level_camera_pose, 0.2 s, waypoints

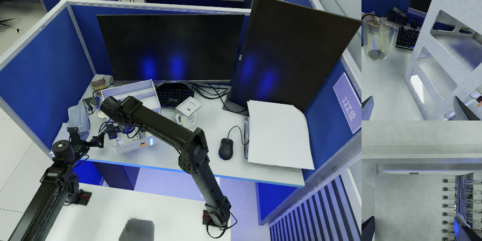R -221 733 526, -18 91 36, 94 6 32, 81. L -386 800 563, 32 22 92, 91 -36 -23, 89. Camera 929, 0 78 62, 100 0 0
R445683382482591536594506532081 L403700391532522592591464477089

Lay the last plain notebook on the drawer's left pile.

R445683382482591536594506532089
